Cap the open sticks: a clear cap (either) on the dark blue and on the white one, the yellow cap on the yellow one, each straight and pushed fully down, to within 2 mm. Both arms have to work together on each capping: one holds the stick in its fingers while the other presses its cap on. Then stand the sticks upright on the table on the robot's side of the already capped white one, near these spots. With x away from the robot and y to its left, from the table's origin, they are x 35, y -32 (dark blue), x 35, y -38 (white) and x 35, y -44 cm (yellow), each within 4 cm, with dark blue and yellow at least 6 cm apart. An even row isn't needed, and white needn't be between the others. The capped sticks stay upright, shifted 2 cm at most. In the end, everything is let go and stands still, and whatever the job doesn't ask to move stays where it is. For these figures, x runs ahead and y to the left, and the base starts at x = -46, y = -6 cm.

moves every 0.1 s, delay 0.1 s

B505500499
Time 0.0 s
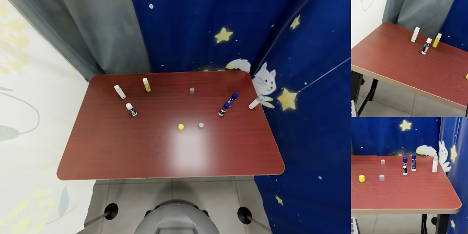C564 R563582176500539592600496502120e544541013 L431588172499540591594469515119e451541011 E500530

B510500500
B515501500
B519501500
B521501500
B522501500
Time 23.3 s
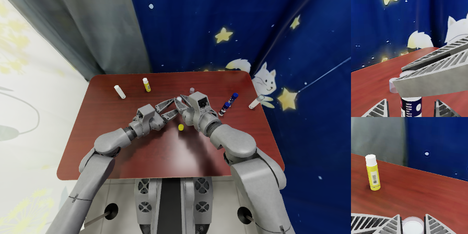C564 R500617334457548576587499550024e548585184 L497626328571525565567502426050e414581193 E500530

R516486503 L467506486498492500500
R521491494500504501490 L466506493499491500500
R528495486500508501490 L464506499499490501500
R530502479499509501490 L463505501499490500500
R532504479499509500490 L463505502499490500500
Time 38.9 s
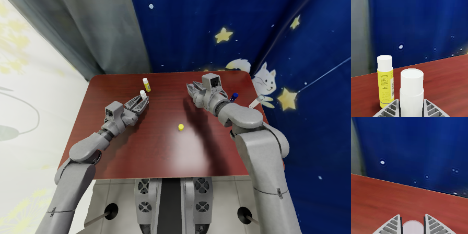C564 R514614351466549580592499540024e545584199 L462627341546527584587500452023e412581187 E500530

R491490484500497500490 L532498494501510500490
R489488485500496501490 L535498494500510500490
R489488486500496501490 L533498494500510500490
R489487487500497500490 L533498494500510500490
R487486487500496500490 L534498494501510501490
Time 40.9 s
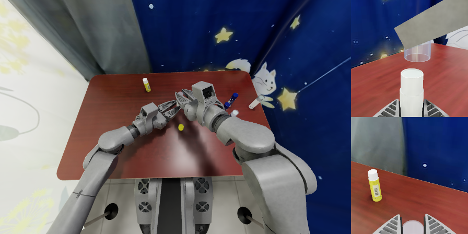C564 R501606333457549575587500550024e547585188 L503628331572527564566502425023e416581198 E500530

R499498500 L502501501
R500497501
R500497501
R500497501
R500498501
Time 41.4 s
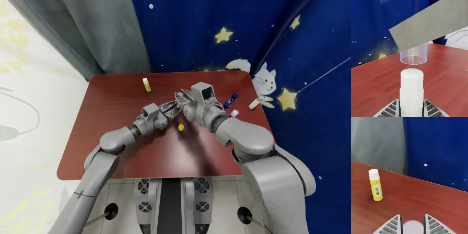C564 R500606333457549576587500549024e547585188 L503628331572527564566501425023e416581198 E500530

hold
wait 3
R501501500
R502503500
R502507500
R502511500
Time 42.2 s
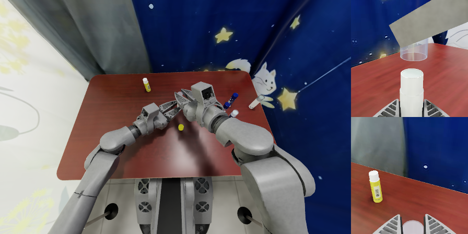C564 R500606333457548576587500550024e547585187 L503628332571527564567501425023e416581198 E500530

R502512500
R503512500
R503512500
R503514499
R502515499
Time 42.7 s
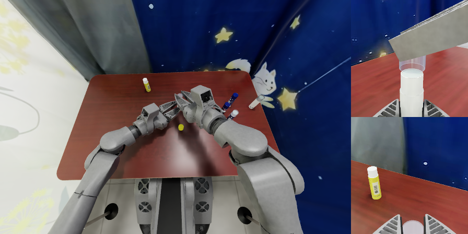C564 R501610334457548577587499549024e547585186 L503629331571528564567501425023e416581198 E500530

R501515498
R501513498 L500498501
R501512498 L500498501
R501511498
R501511498
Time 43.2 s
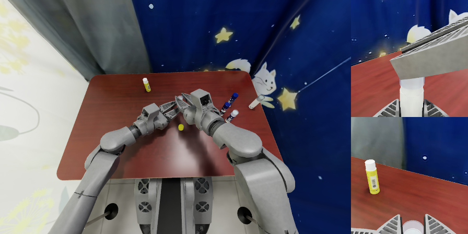C564 R501614334457548577587499549024e547585184 L503629331571528564567501425023e416581198 E500530

R501512498
R501513498
R501512498
R501513497
R500500500500500500490 L501498499
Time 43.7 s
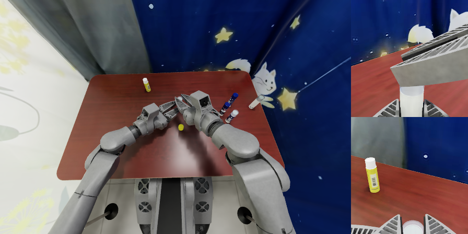C564 R500615334457547577587499550024e547585184 L503629332571528565567501426023e416581198 E500530

R500500500 L502497499
L502497499
R500503499 L501499499
R500503499 L501499499
R500503499 L502499498500501499528
R500503499 L502499498500501499529
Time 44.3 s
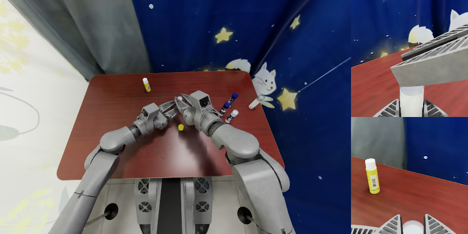C564 R500615334457547577587499550024e547585184 L503628332571527565567501426026e416581198 E500530

R500502499 L501500499500501500524
R501502499 L499504499
L495503494
L490502490
R511494501 L483503487499498500500
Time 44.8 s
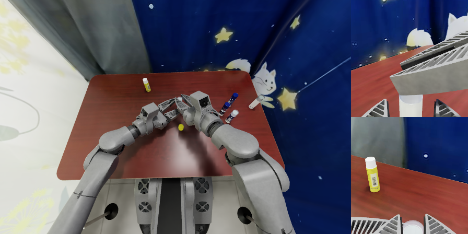C564 R500616334457547577587499550024e548585183 L502627331572527564566502425050e415581196 E500530

R521488503 L480503485499497500500
R530490495500502500490 L480504488499495500500
R531494486500504500490 L480504493499494500500
R530501479499505501490 L481504496499494500500
R530503478499506501490 L481504499499494500500
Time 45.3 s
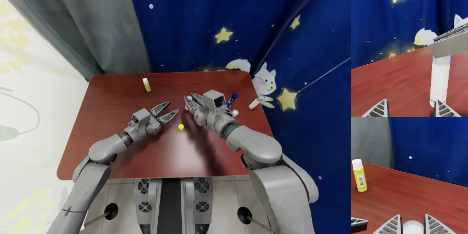C564 R514612330461547579589499545024e551585179 L493626326567526569571502430050e413582188 E500530

R530502478499507501490 L480504502499494500500
R530501478500508501490 L480504504499494500500
R530501479500508500490 L482504505499494500500
R530501478499508500490 L482503506499494500500
R531500479500508501490 L482503507499494500500
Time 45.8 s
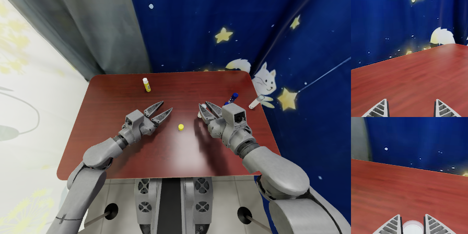C564 R530612320472548583594499533024e550582165 L485627328561526575577501436050e413582184 E500530

R531502479499508501490 L482503508500494500500
R530501479499507501490 L482503508500494500500
R531500479500507501490 L482503508500494500500
R531500478500508500490 L482503508499494500500
R530500478500508500490 L482503508499494500500
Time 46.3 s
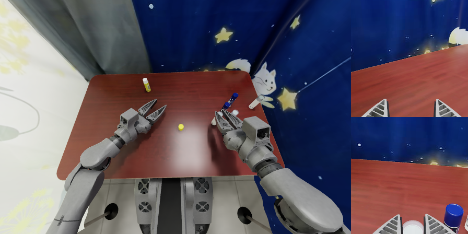C564 R546612310483548586598499520024e547578153 L477627332554526580582501443050e414582183 E500530

R531500479500508501490 L482503507500493500500
R532500480500508501490 L482503507500493500500
R532500481500508500490 L482503507500494500500
R531500481500508500490 L481503508500494500500
R531499497500508501490 L481502508500494500500
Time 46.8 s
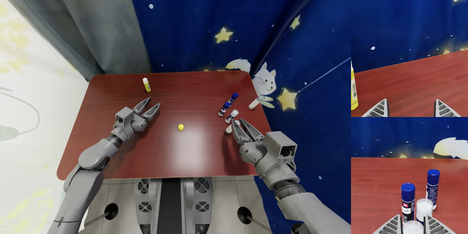C564 R563613301495549587600499506024e543575146 L469628335547526585587501452050e415582182 E500530

R531499514500508501490 L481501509500494500500
R527498521500508501490 L482502508500494500500
R523498526500507501490 L482502508500494500500
R520498530500506500490 L482501509500494500500
R518497529501505500490 L484500508500495500500
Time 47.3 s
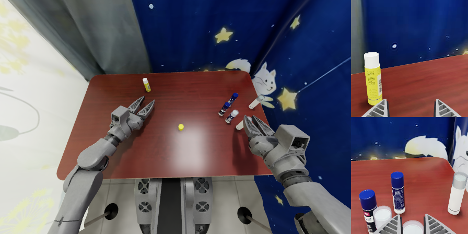C564 R575613310506550586600500493024e541578155 L461628339539526588591501459050e416583182 E500530

R514497522501503500490 L488501506500496500500
R511502517 L486502506499496500500
R511505514 L484502507500497500500
R509505511 L485501507500497500500
R507502510 L488500506
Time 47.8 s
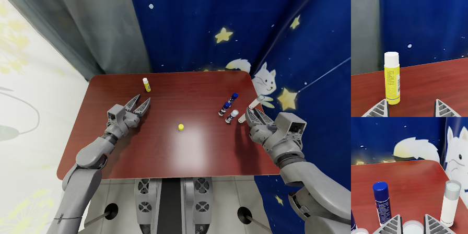C564 R579616317508550586600500491024e542582164 L456628341535526590593500463050e416583183 E500530

R506501508 L490500505
R504501506 L491502504
R503501503 L492501503
R502501502 L493500503
R502502501 L494501502
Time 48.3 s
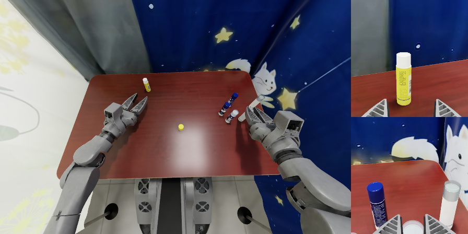C564 R581617319508549587600500491024e543582166 L452628343534526590594501465050e415582184 E500530

R502503501 L494501502
R501504500 L495500503
R501504500 L497499502
R501504499 L498499501
R501504499
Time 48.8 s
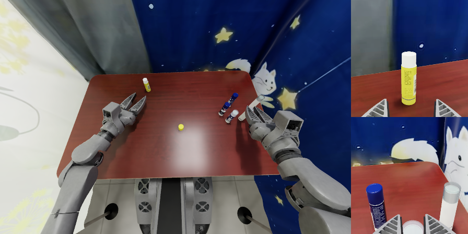C564 R581617320508548587600500491024e543582166 L451628344534526590594501465050e415582185 E500530

R501504499
R501504499
R501504499
R501504499
R501504499
R501504499499500500529
R501504499499500500529
R501503499499500500525
R501501500500500500505
hold
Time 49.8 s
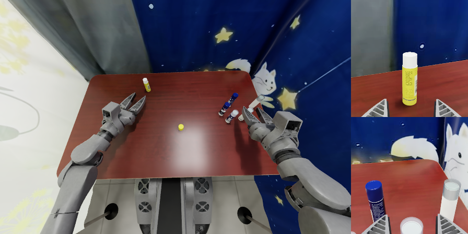C564 R581618320508549587600500491051e543582165 L450628344534526590594501465050e414582185 E500530

hold
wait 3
R499493488
R496488475
R485494469499497500500
R476501469498494501500
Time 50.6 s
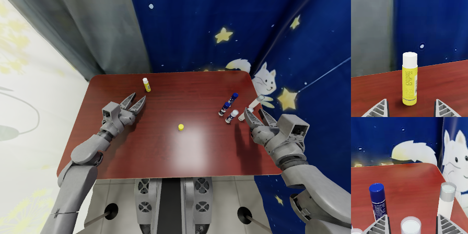C564 R579614313508549587600499492051e542580159 L450628344534526590594501465050e414582185 E500530

R471501471499492501500
R466504477500491501500
R463508481500491501500
R463509483499491501500
R477506489499494500500
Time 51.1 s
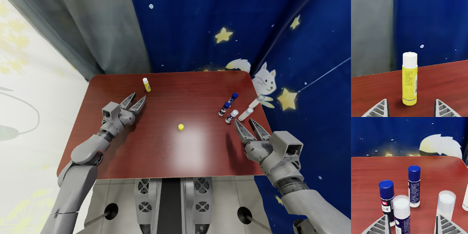C564 R564616302495549587600500506051e543574146 L450628344534526590594501465050e414582185 E500530

R476506492500494500500
R467507492500492500500
R463510490499491500500
R477507493499494500500
R476507493499494500500
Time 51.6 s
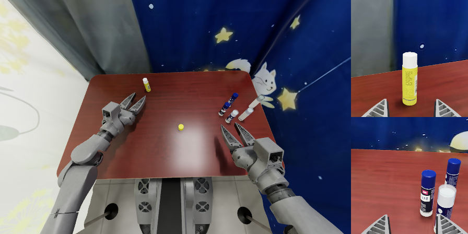C564 R551618299485549586598499518051e546572141 L450628344534526590594501465050e414582185 E500530

R467508493500492500500
R462510492500491500500
R477507494499494500500
R476507495499494500500
R468508494499492500500
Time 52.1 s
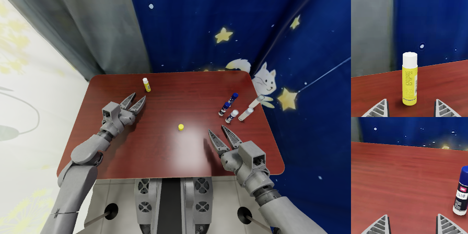C564 R537622296475549583596499529051e548571139 L450628344534526590594501465050e414582185 E500530

R462508493500491501500
R476504497500495500500
R477505497500495500500
R472506496500494500500
R472505496500494500500
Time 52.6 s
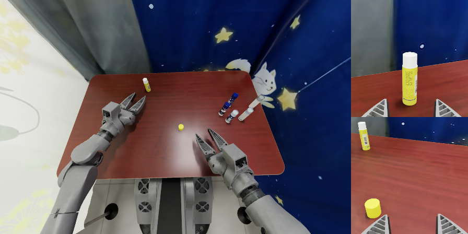C564 R523625293465550580592499540051e550571139 L450628344534526590594501465050e414582185 E500530

R476503497500495500500
R484502498500497500500
R487502499
R487502499
R488501499
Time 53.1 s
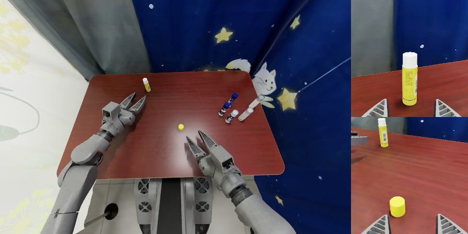C564 R515627292462550578590499544051e550571140 L450628344534526590594501465050e414582185 E500530

R490501499
R492501500
R493501500
R493500500
R493500500
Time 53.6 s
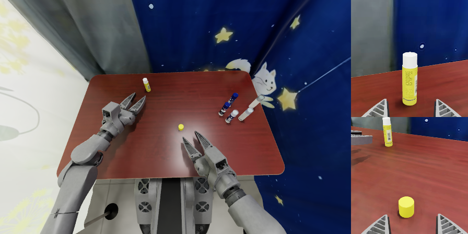C564 R511627291462550578590499544051e549571139 L450628344534526590594501465050e414582185 E500530

R493500500
R494500500
R496500500
R498499500
R498499500
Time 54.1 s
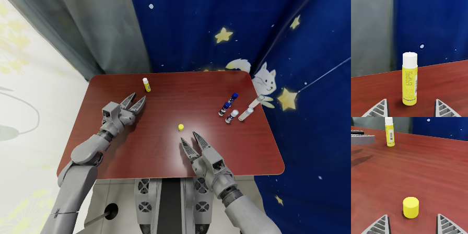C564 R510628291462550578590499544051e548572141 L450628344534526590594501465050e415582187 E500530

R498499500
R498499500
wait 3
R494505511501499501500 L505502514500499500500
R489511522 L510504528
R488512525 L512501533500498501500
R493506518 L506498523
R496506514 L505500518
R495508513 L505504518
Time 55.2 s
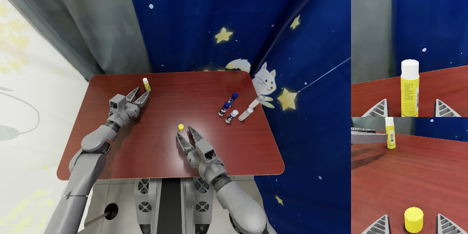C564 R505632300461549578589500545051e546576148 L454630355533527591594501466050e417582196 E500530

R495508512 L506500518
R496507510 L504499515
R497506508 L503500512
R498505507 L503500510
R498504506 L503500508
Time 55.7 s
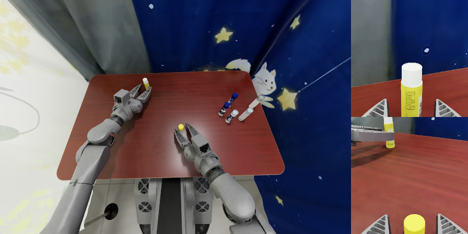C564 R503634305461549578589500545051e545578152 L456631361533527591594501466050e418581203 E500530

R498504504 L502500507
R499504504 L502500506
R499504504 L502500506
R499504504 L502500506
R499504502 L502500505
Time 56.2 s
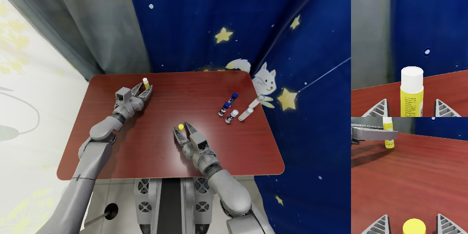C564 R502635307461549578589500545051e544579154 L457631364533527591594501466050e419580206 E500530

R500502501 L501500503
hold
hold
hold
hold
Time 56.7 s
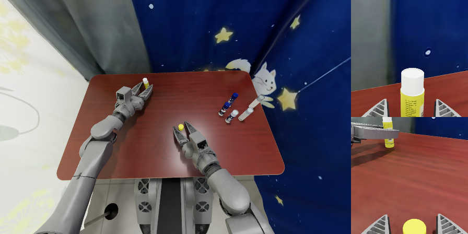C564 R501635307461549578589500545052e544579155 L457631365532527591594501466050e419580207 E500530

hold
hold
R500502500
hold
hold
hold
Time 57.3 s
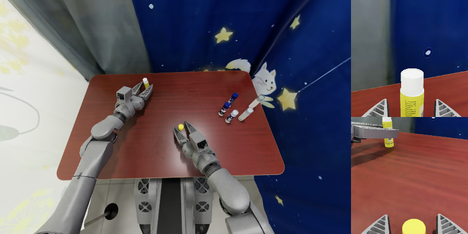C564 R502636307461549578589500545052e544579155 L457631365532527591594501466050e419580207 E500530

hold
R500500500500500501460 L500500500500500500460
R500500500500500501460 L500500500500500500460
R500499500501500500469 L500500500500500500470
R500499501501500500477 L500500500500500500477
R501500500500500500477 L500500500500500500477
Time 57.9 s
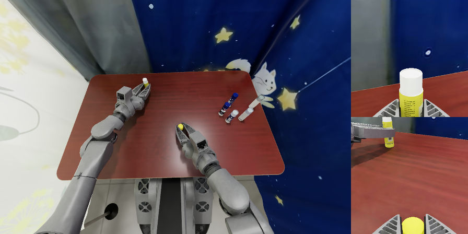C564 R501636307461548578589500545025e544579155 L457631365532527591594501466023e419580206 E500530

R501500499500500500477 L500500500500500500477
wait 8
R500490501 L504492492
R500479501 L508484483500501500490
R500475502 L518493476499506500490
R500475504499499500490 L527503475498510500490
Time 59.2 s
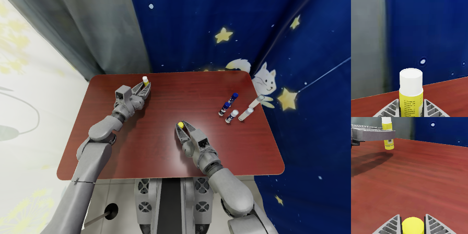C564 R501628308460548578589500545025e544579155 L461625360535526590593502464023e419581202 E500530

R500474506 L531505475498512500490
R501483506 L518504485499507500490
R501484509 L518505485499507500490
R500481514500499499490 L528504480499510500490
R500475518 L532502478500512500490
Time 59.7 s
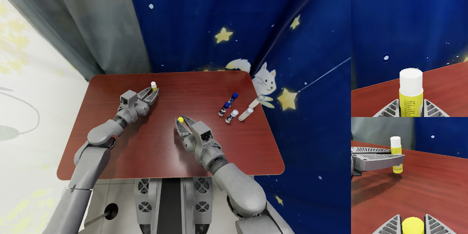C564 R501618311459548577589501546025e544580159 L474626352548527583586502450023e417581199 E500530

R501484513 L518501486500507499490
R501485514500499499490 L518502486499507499490
R500483518 L527503480499510500490
R501477523501499500490 L532503477500512500490
R501485515 L518502486500508500490
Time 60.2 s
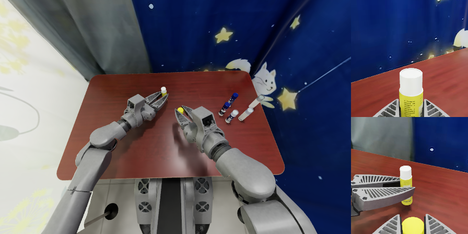C564 R501610318458549577588500548025e545583169 L487627343561527575577502436023e415581199 E500530

R501489517 L517502487500507500490
R500491520500499500490 L523500484500509499490
R500490521 L524501483499509499490
R500492517 L518500488500507500490
R499495511499499500490 L512500491500505500490
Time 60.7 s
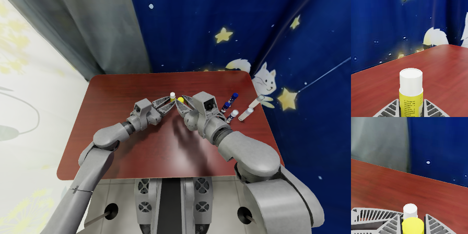C564 R501605327457548577587500549025e545585179 L496627337570527566569501427023e415581200 E500530

R499499510 L510501492500503500490
R501501510 L510502492
R500502509 L509502492
R500501508 L507502494
R499500507 L505502495
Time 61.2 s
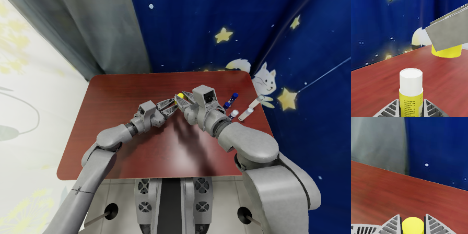C564 R501605330457549576587500549025e545585184 L501627334571527565567502426023e415581200 E500530

R499500506 L505502495
R499500506 L505503496
R499499506 L504503496
R499499506 L504503496
R499499504 L503503496
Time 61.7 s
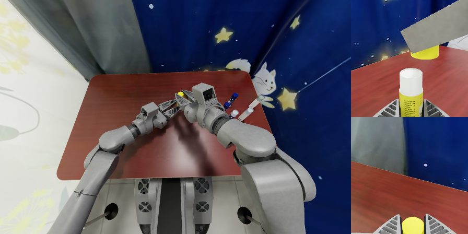C564 R501606333457549576587500549025e544585186 L503627332571527565567502425023e416581199 E500530

R499499503 L501503498
R499499502 L500503499
R499499502 L499502499
R499499501 L499502499
R499498501 L499503499
L499503499
L499502499
hold
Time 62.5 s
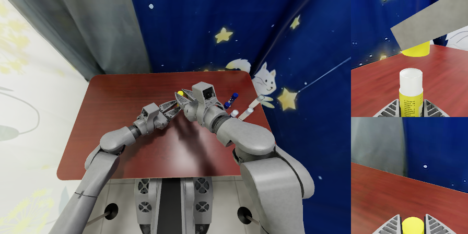C564 R501605333457548576587500550025e544585187 L503628332572527565567502425023e416581198 E500530

hold
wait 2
R500505501
R501508502
R501507501
R501508500
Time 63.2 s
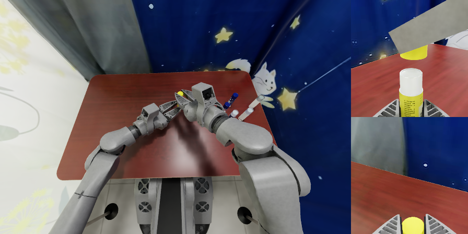C564 R501607334456548576587500550025e544585187 L503628332571527565567502425023e416581198 E500530

R501511500
R501513499
R501512499
R501512499
R501513499
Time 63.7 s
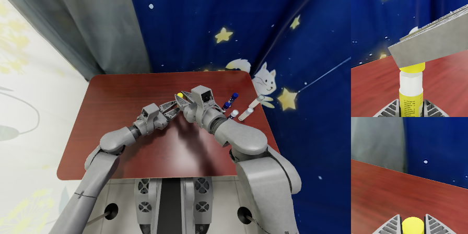C564 R500611334456548576587500550025e544585186 L503628331571527565567501426023e416581198 E500530

R502514498
R502514498
R502513498
R502513498
R502512498
